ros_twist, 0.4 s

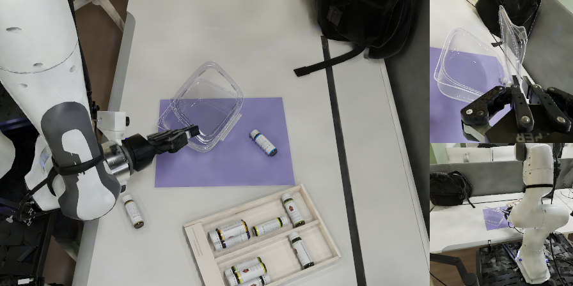R 462 56 115, 81 55 -20, 52 -52 68, 14. Camera 525 -445 878, -1 53 -85, 100 2 0

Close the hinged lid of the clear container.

twist: {linear: {x: -0.062, y: -0.042, z: 0.051}, angular: {x: -0.11, y: 0.17, z: 0.02}}
gripper: {position: 0.056}
